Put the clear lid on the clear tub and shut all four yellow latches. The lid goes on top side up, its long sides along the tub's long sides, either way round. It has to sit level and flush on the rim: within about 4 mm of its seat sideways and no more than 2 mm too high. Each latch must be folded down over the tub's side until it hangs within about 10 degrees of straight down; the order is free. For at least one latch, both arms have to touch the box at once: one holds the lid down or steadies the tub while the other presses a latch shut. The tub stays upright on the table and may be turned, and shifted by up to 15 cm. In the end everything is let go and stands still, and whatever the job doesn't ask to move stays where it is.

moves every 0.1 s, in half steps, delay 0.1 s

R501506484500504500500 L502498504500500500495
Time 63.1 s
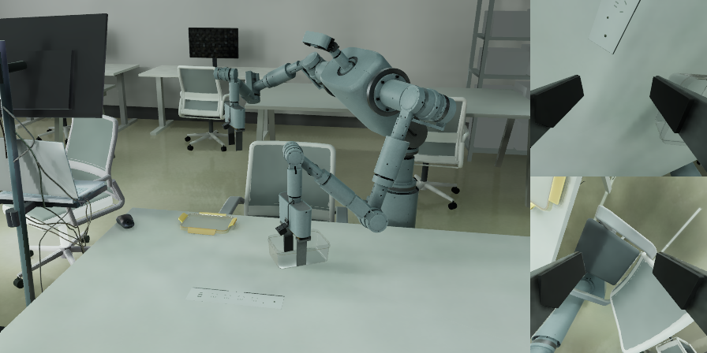C520 R467663790499600499460500592088e485623866 L523691594502600499465502594088e586668612

R502510470500508500500 L505498512502500500495
R505518444500510500500 L507498516504500502489
R504526428500514498500 L507498518504500502491
R507532409500518498500 L509496521506500502485
R508536395500520500500 L510496525506500502487
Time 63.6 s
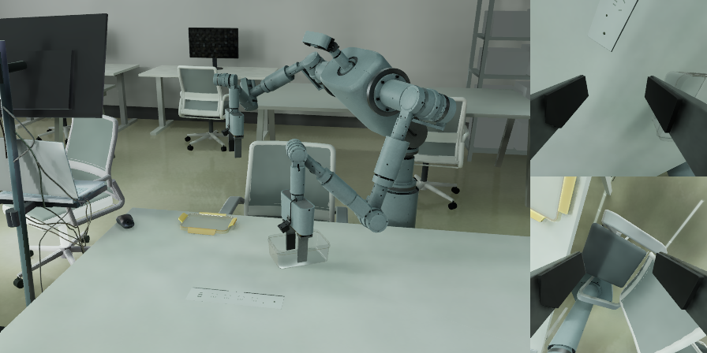C520 R468669776499600500470500595088e482629853 L525689595501600500463500593070e587669614

R509538387500520500500e486528399 L512494529506500504482
R509536389498522498500e492522400 L514494529506500504485
R509536391500522498500 L514494529508498502481
R509538391500520498500 L514494531508498502485
R509538389500520498500 L514494529506500504481
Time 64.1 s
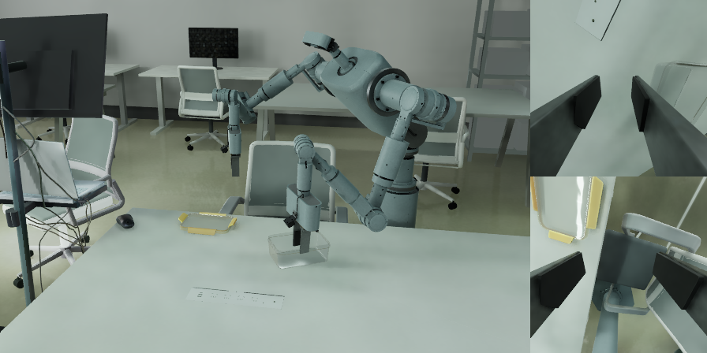C520 R470679747499600500490500600088e480637826 L529687602498600506461494592037e587671619

R509538391500522498500 L514494529506500504485
R509538387500522500500 L514494527506498502485e500506532
R509538391500520498500 L509494523506500502488e498504528
R510542399500518498500 L507496522504500502492
R508548407500518498500 L507498518504500502495
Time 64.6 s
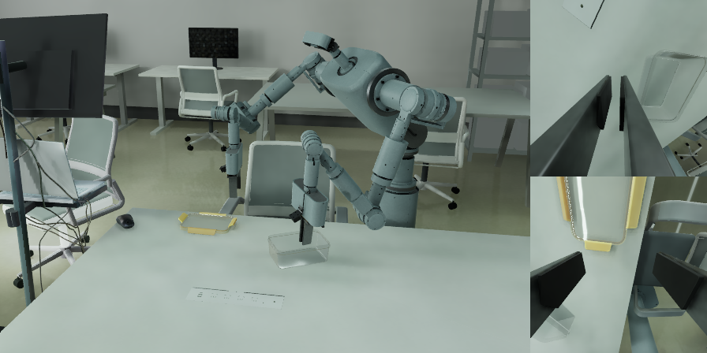C520 R471690717499600500510500599088e485641800 L532685609496599511458488590008e588672626

R506556438500514498500 L505498514504502502494
R506562468500508498500 L503498510
R503550488 L500500506
R500536500
R500518502
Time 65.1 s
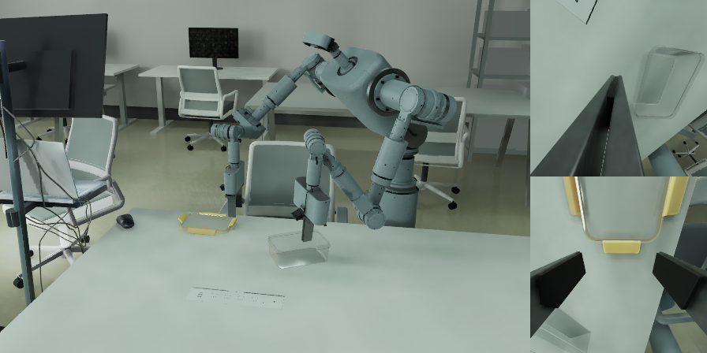C520 R472704705499600500519500598088e490643789 L534685611495599513458486590000e588673628

R498502504
hold
hold
R498520504 L505504518500500498500
R498538508 L510506535498500496500
R501550510 L518510561496500492500
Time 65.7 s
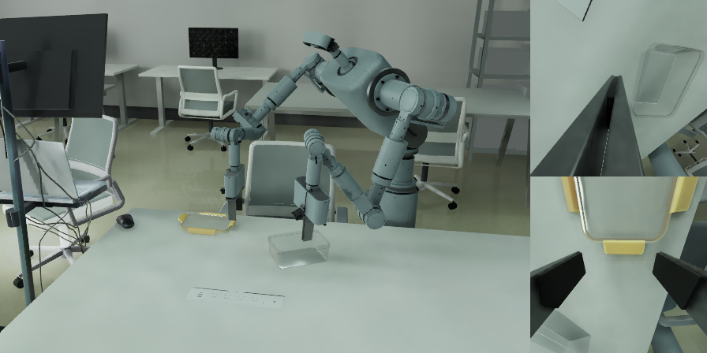C520 R472707705500600500519501598088e491644789 L534685613496599512459487590000e589673631

R499556510 L521514587495500488500e493498619
R498544508 L525518609497500486500e518504591
R496532506 L529520616495502484500
R490520505 L529528612495504484500
R488510505 L527534607495502486500e546512531
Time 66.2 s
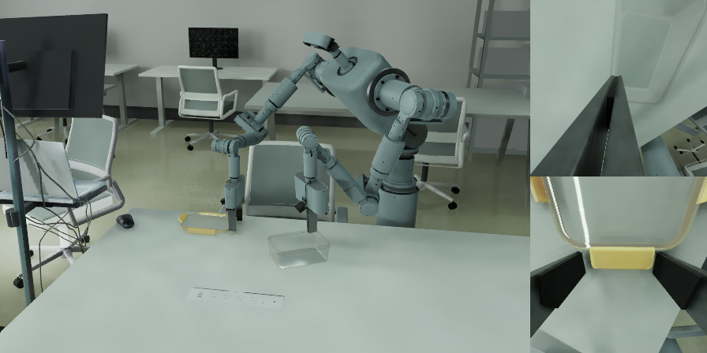C520 R472719706500600500519500598088e494648791 L542691641510599506458498591000e592674656

R492504502500500500460 L517550581497502490500e550518501
R496502502500500500460 L507564552498504496500
R498500502500500500460 L502568536
R498500502500500500460 L500568532e541516475
R498500502500500500460 L486546537e512510467
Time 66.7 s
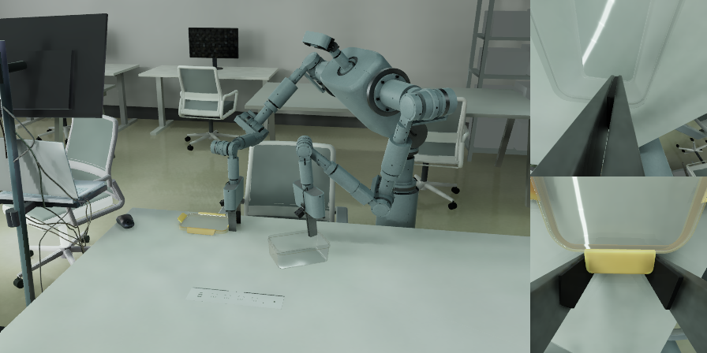C520 R471720706500600500518500598065e494648791 L543705656513599505458501591000e602676661

R500500502500500500460 L473524544
L465508548
L463502550e463492490
L461498548e459492478
L459498545
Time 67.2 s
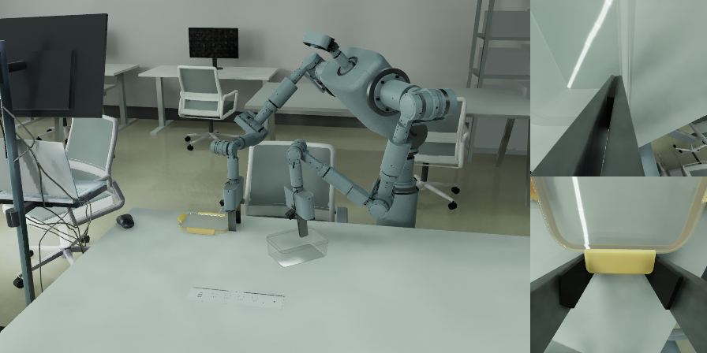C520 R471720706500600500518500598065e494648791 L535710669514599505458501591000e598676658

L457498547
L459498551e455486493
L461500550e453486481
L459500547
L466500540
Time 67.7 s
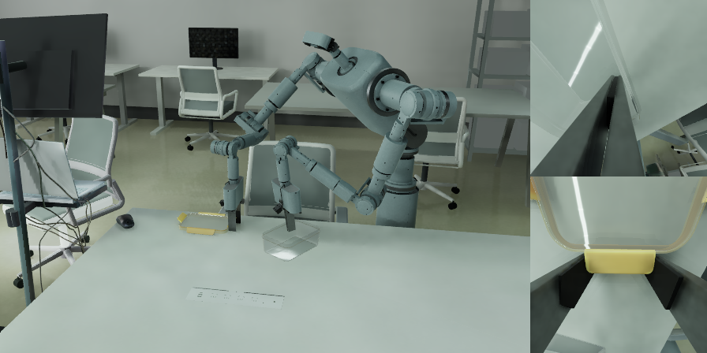C520 R471720706500600500518500598065e494648791 L524710681514599505458502591000e588673656

L472498536e461484486
L494480506e472494462
L514462473
L514434473
L511408481e461482482
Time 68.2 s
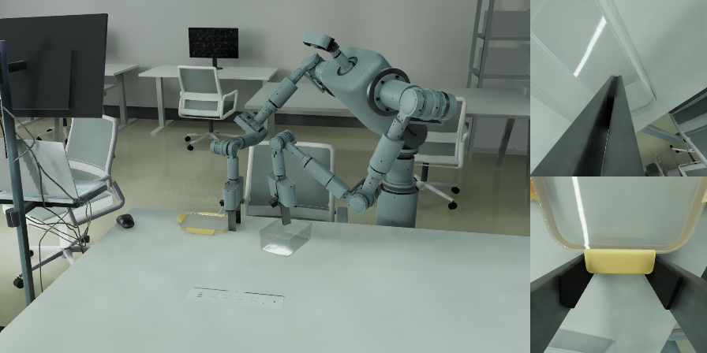C520 R471720706500600500518500598065e494648791 L522704684514599504459502591000e581670653

L503418450502500506500e467488450
L501438414503500510500
L501466390505498512500
L499486378507500514500
L500492370505498512500
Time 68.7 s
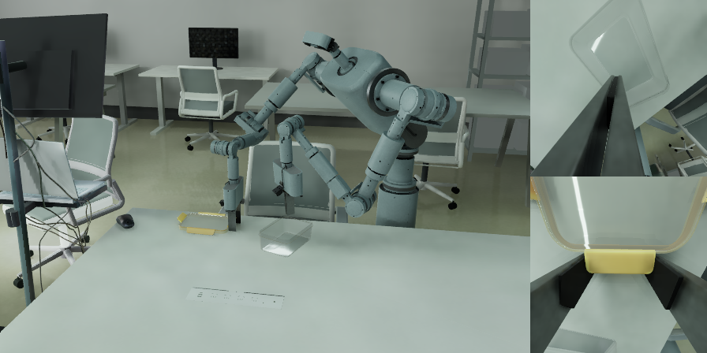C520 R471720706500600500518500598065e494648791 L523688664507599508458496591000e578669640

L500492372505498512500
L499492378505498512500e531502418
L499492390503498510500
L501494420502498508500
L501496446502498506500
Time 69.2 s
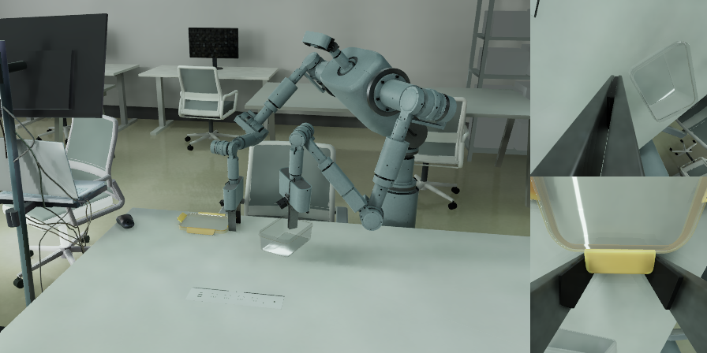C520 R471720706500600500518500598065e494648791 L524686633497599512459488590000e585671620

L500498474
L502500492e500502508
Le497502512
hold
hold
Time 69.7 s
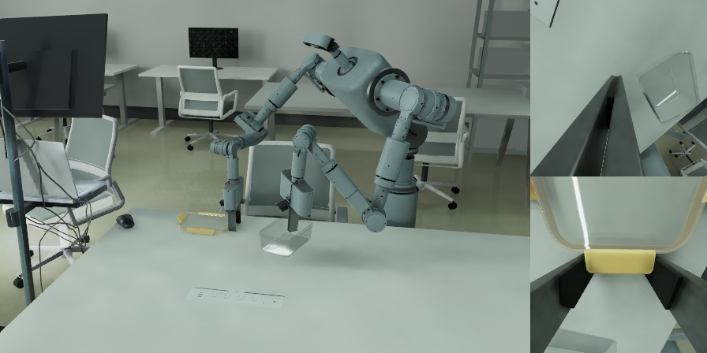C520 R471720706500600500518500598065e494648791 L523685628494599513458486590000e587671617

hold
R502488500
R504476500502500502490
R506462498502500506490
R510448495500500508490
R518432495501498510490
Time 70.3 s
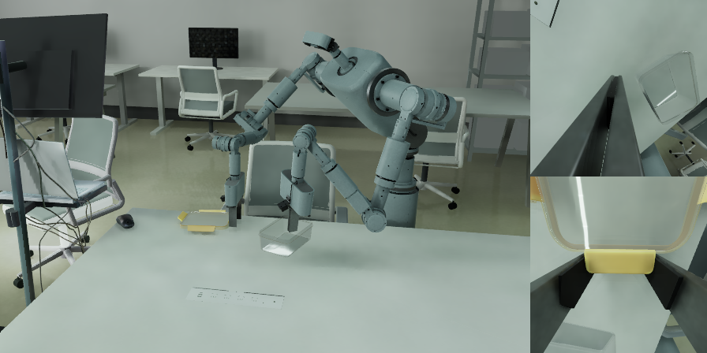C520 R472714707497600501518499598065e493646791 L523685628494599513459486590000e587671617

R522420497501496512490
R542420493501486512490
R559422488501476512490
R581440485501462510490
R595460484500454508490
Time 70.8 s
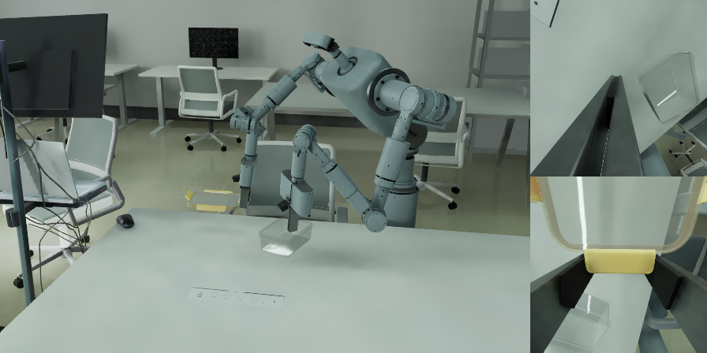C520 R483694706486599501504499600065e491643788 L523685628494599513459486590000e587671617

R605478484500448506490
R611488481500444506490
R611490483502446506490
R613492485502444504490
R611492485502444504490
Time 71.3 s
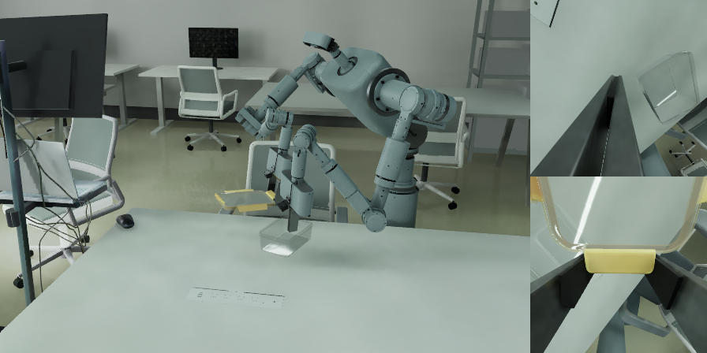C520 R515688701482598494451496587065e495642780 L523685628494599513459486590000e587671617

R611490485502446506490
R603496484500450504490
R589502485500456504490
R560520492500470504490
R534536496500484502490
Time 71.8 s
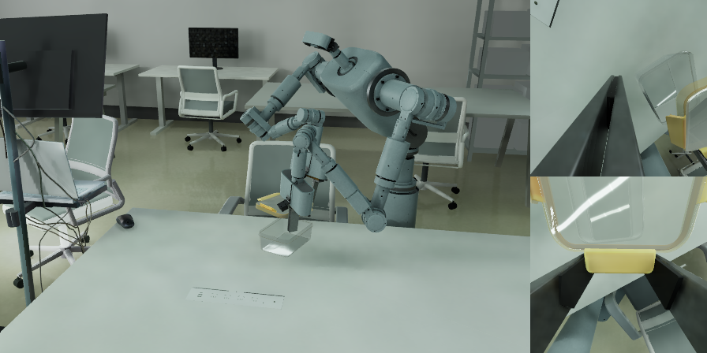C520 R538688698482597487421493561065e499641772 L523685628494599513459486590000e587671617

R516534499500494500490
R504528502
R500514502
hold
hold
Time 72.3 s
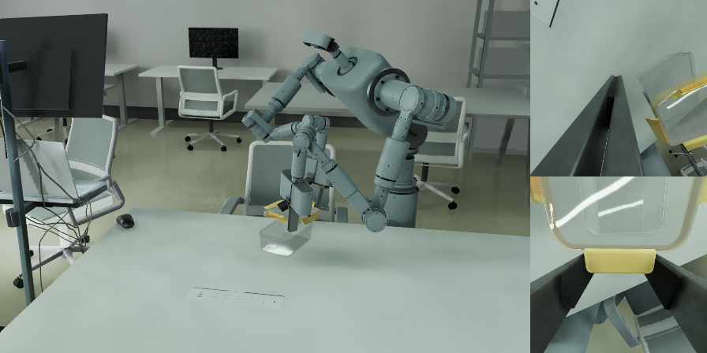C520 R541694697482597486418493557065e501643772 L523685628494599513459486590000e587671617

hold
R494514494498498502490
R485528489494498504490
R485532491494498504490
R488532495
R494528498 Le495502518
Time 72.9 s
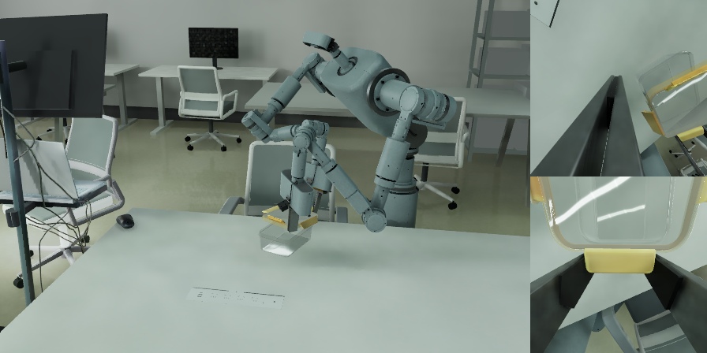C520 R539699695480596482417493556065e500644775 L523685628494599513459486590000e587671618

R498524500 Le495502520
R492514498
R482506497
R478502495
R478500495e499504510
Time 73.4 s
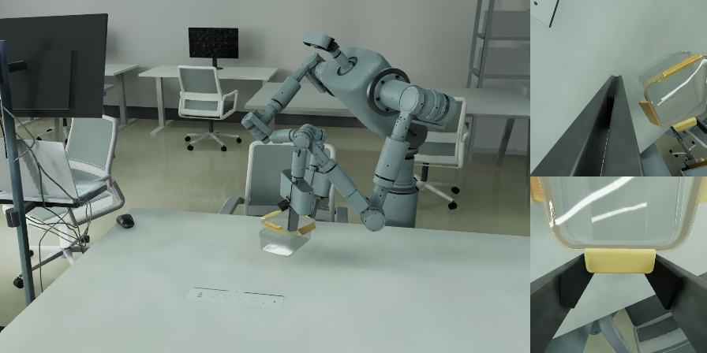C520 R537704695480596482417493555065e500645777 L523685628494599513459485590000e587671620

R486502499500500496490e501508512 Le495502520
R496504500501500490490 Le495502522
R500504500505498488490
R500504500505500488490
R500502502507500490490
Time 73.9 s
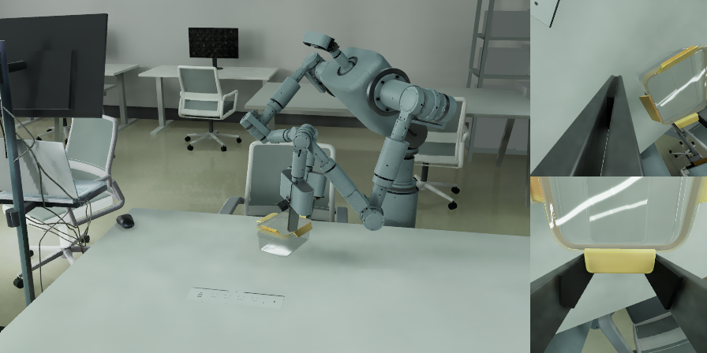C520 R534705694486598484416497554065e499646779 L523685628494599513459485590000e586671622

R500500502509500491490
R502498498509500491490
R502498500510500493490
R502498500504500498522 L497500516502498500500
R500500500500500500522 L494502534504494500500e494504538
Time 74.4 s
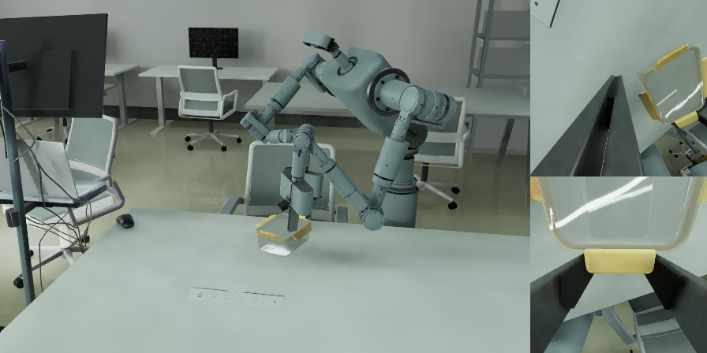C520 R534705695494600492416500555068e499645777 L523685629494599514458485590000e586671624

R500500500500500500515 L491504557508490502500e495506554
L489504575512488501500
R502472500 L489504583514488501500
R502446502 L487504587514488501500
R500444500494502502460 L490518571510490501500e518510525
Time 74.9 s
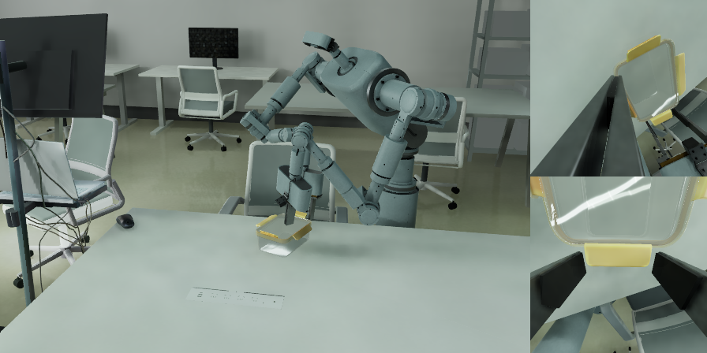C520 R534702696494600493416499554086e499644776 L521686646492597522450477583000e586673636

R498450498490502507460 L493532555508492502500e530512502
R498478498494500504460 L500536526
R500504498498500500460 L502534506
R500508500500500500463 L502518498
R500502502500500500481 L500504498e503500484
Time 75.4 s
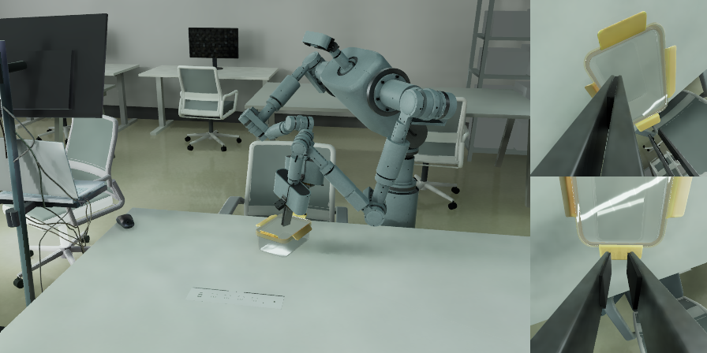C520 R535694695492599488416500555010e497642775 L519693656490596527446472579000e592675639

L500500500e499500484
hold
hold
hold
L496512504
L494524508
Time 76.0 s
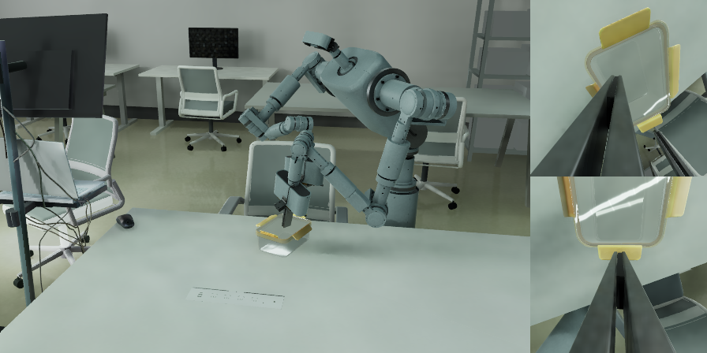C520 R534694695492599488416499555000e497642776 L518694656489596527446472579000e593676637

R500522506 L494528508
R503542512 L494528508e511502475
R505542514 L498522504e508502469
R504532508 L500516498
R500526500 L500514500
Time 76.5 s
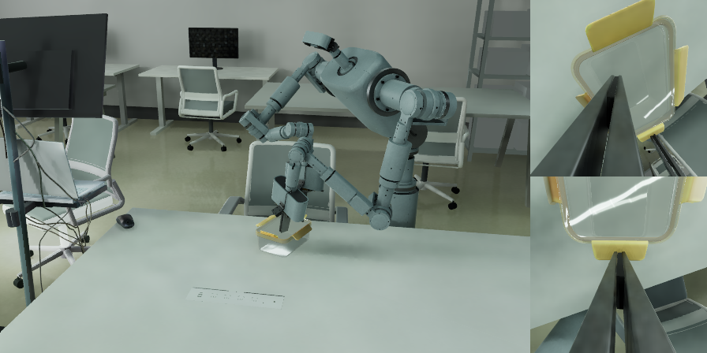C520 R535701696492599488416500555000e498645779 L517700657490596526446472580000e595676634

R496522494 L502512500
R491516489 L502508500
R489510487 L502504500e501498480
R493504490 Le499498478
R496500496
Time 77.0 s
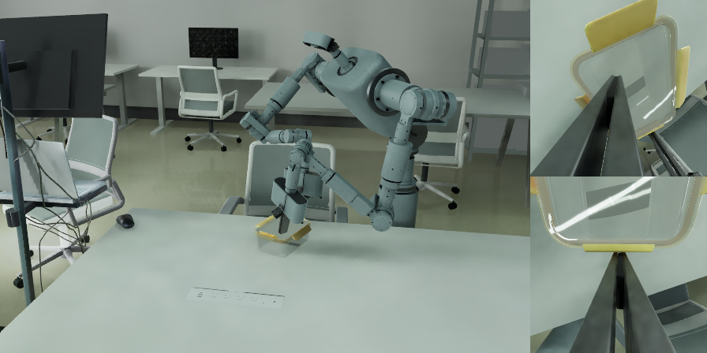C520 R534706696492599489417499555000e499646779 L516701657488596527446472579000e596677632

R504494506
R511490515
R507468510
R502446502498500498500
R469446482496500494500
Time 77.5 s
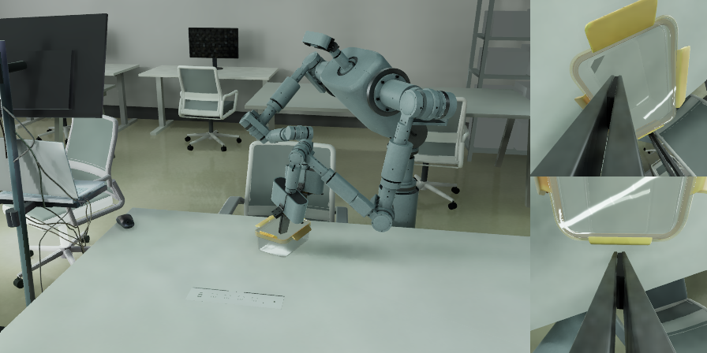C520 R535701697492599488416500554000e498645779 L516701657488596527446472579000e596677631

R434454468496500492500 Le499498484
R411474459496502492500 Le499498484
R399492452496502492500
R399500454498502492500
R399500454498500492500
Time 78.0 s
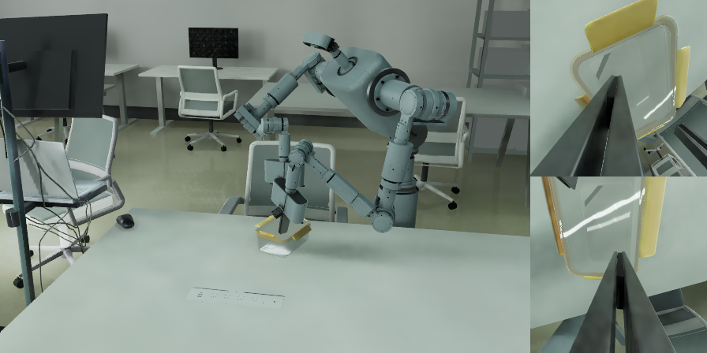C520 R513694685500599484417509554000e491638779 L516701657488596526446472579000e596676629

R420504463498500492500
R440506474
R463522490
R482538505
R490538507
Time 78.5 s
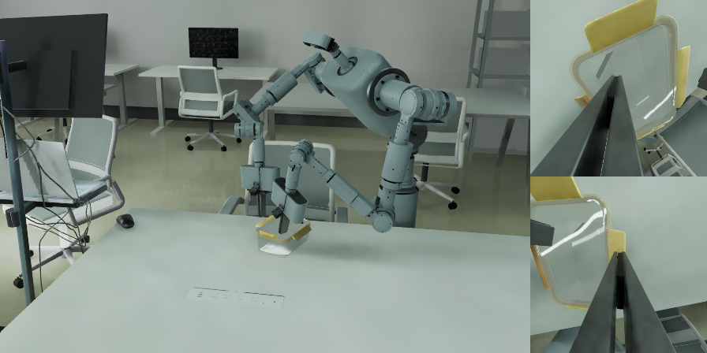C520 R498697679503598483417513555000e489635779 L516701657488596526446472579000e596676629

R496532506
R502526500
R508524496
R515518491
R517512489
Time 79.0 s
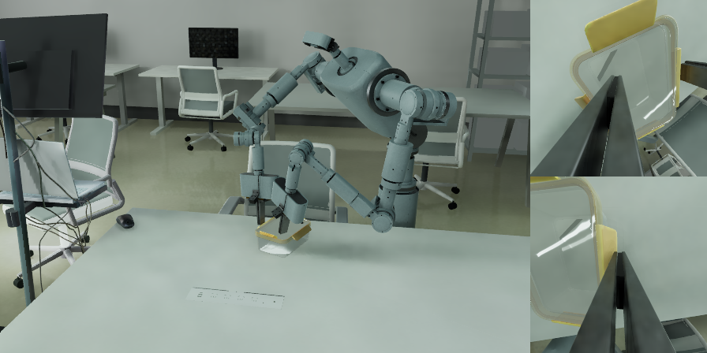C520 R498704680503598483417512555000e491638780 L516701657488596526446472579000e596676629

R512506493
R504500498
R494494504 Le497498490
R487490511 Le499498488
R490468507 L504476500500500496500
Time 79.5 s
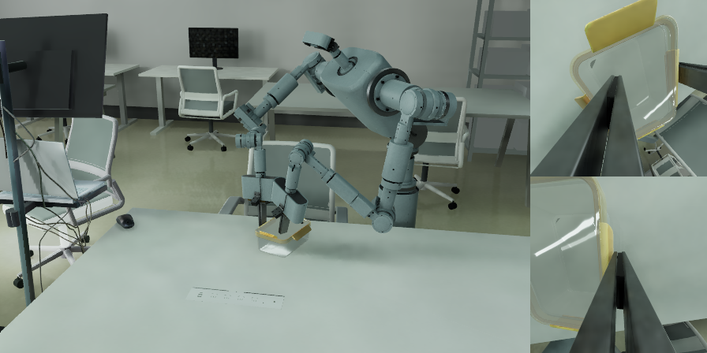C520 R499705679503599483417512554000e492638779 L516701657488596526446472579000e596676628

R498448500 L506450500
R532446506 L538454492499502490500
R567454514502500500500 L575470485499504484500
R585476517504498500500 L565490488501502488500
R595496518 L546504493502500492500
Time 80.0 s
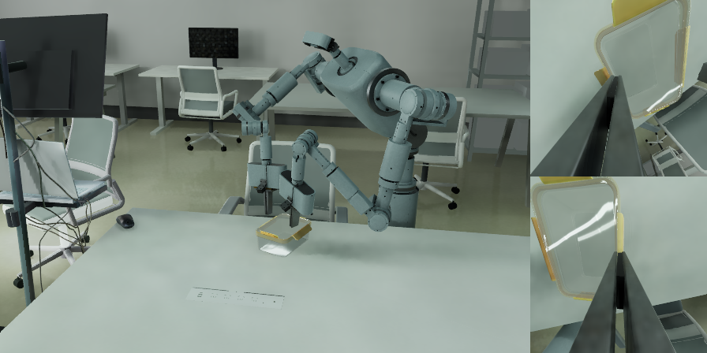C520 R507694682503599484417512555000e490636779 L527693655499597526445478581000e593675628

R565514512502500498500 L522506497
R532526506 L504502500
R510518503
R502506502
hold
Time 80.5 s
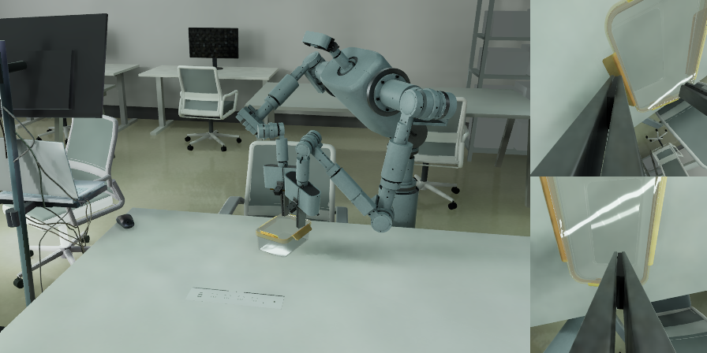C520 R520697684505599486417512554000e494640778 L532694655502596526445479581000e596676629

hold
R502510500 L510520495
R504522498 L519540491
R502520498 L516540493
R502516500 L510534495
R500514500 L500528500
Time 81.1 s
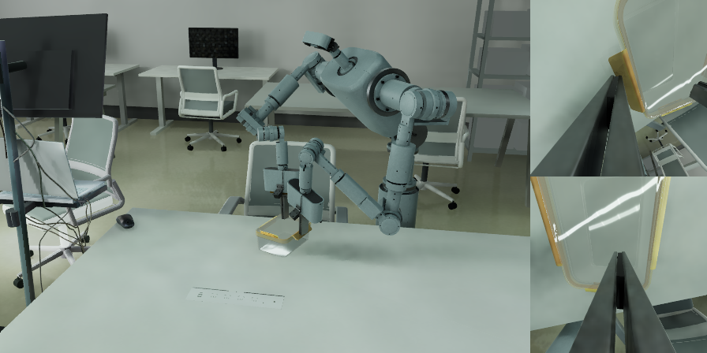C520 R520700684505599485418512555000e495641778 L534701653501596527444478580000e602678627

R500514502 L494524504
R500508502 L487518509e497502516
L483512511e491500521
L489504509
L496500502
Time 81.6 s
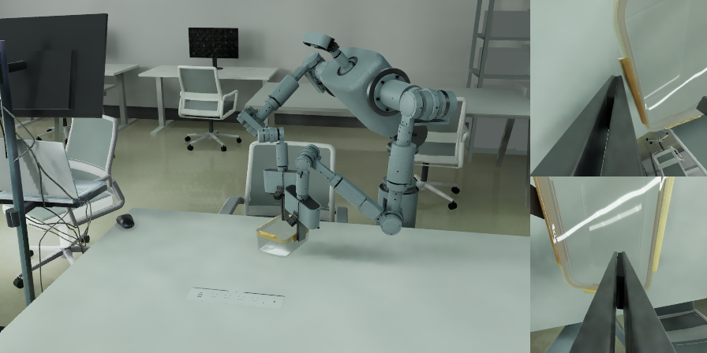C520 R520701683505599485417512555000e495641778 L532706654502597525443480580000e603678628

L506494496
L515490491
L510462495498502502500
L502438498
L451446489496500502500
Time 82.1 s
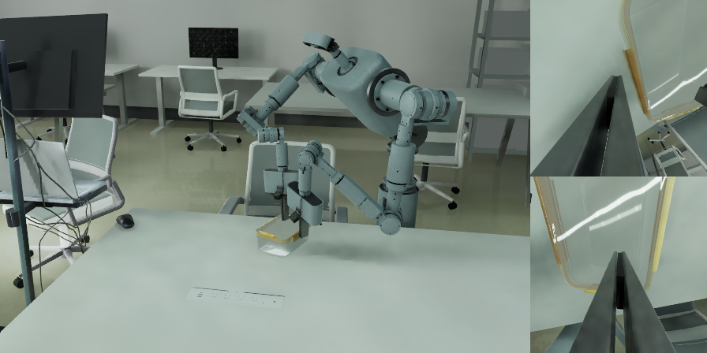C520 R520701683505599485417512555000e495641778 L534700653502597525445480581000e600677628

L407460480492498504500
L388478473490498505500
L380492471492498504500
Re494492498 L402500474494498502500
Re494492498 L423504479494500502500
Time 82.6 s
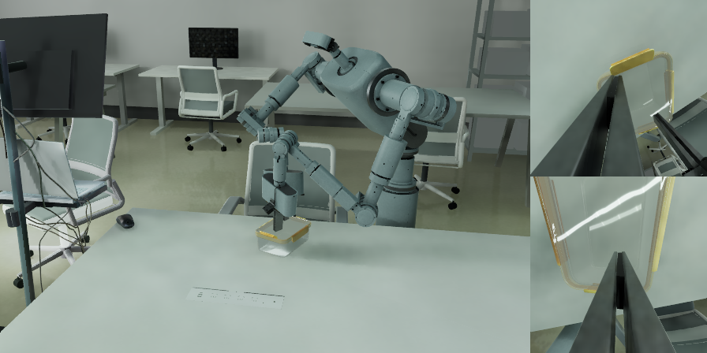C520 R520701683505599485417512555000e495641778 L509694647498598519444483581000e581670625

L459524484
L489544489
L496540492e514510505
L500532494e510508507
L502528502
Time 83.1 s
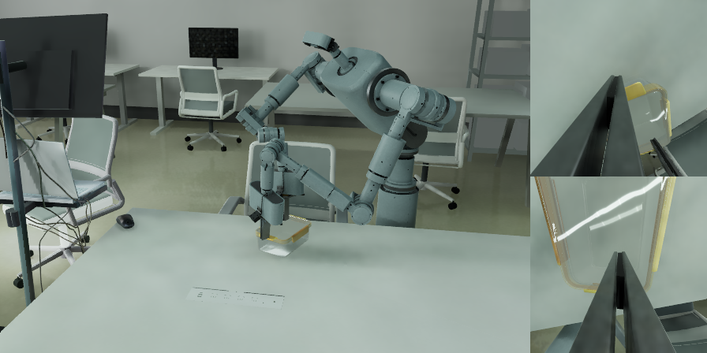C520 R520701683505599485417512554000e494641778 L501701644497599517444484582000e578667624

L504522508
L509516511
L513512515
L509506511
L502502506
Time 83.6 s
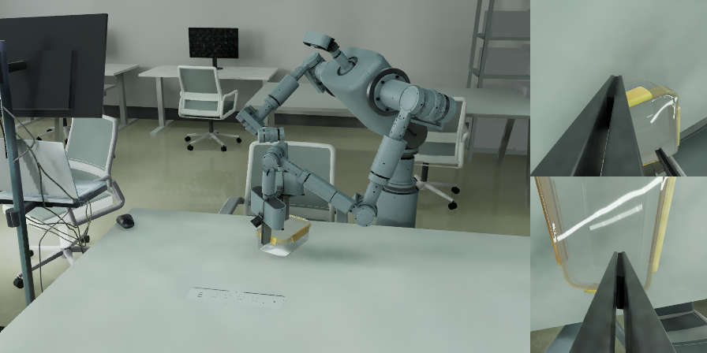C520 R520701683505599485417512554000e494641778 L502705645496599516444484581000e581669625

L496496496
L491490487
L493492490
hold
hold
